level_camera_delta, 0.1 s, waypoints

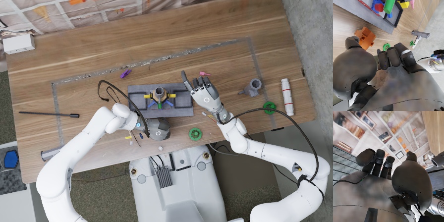R 82 1085 315, -40 32 86, 18 95 -26, 60, tips -58 -124 241, -55 -198 240, -11 -127 172, 11 -127 167, 23 -134 139. L -31 1275 135, 13 86 49, 97 -1 -25, 64, tips -81 128 220, -81 207 221, -32 148 127, -13 151 125, 2 166 111. Camera 1384, 0 99 16, 100 0 0

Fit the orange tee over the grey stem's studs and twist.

R502498514491505508502t500500500i500501500 L500500499499500500502t500500500i500500500r500500500
